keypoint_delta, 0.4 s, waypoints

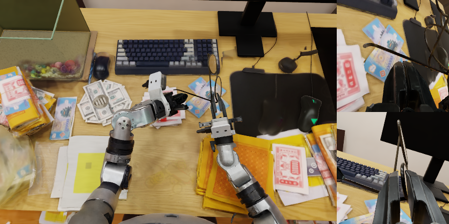R 134 558 275, -14 -21 97, 95 -29 8, 8. L 48 592 296, 68 48 55, 68 -68 -25, 0. Camera 701, 0 92 38, 100 0 0

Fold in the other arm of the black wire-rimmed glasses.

R497499499500492498486497498 L554457529469517521465513519
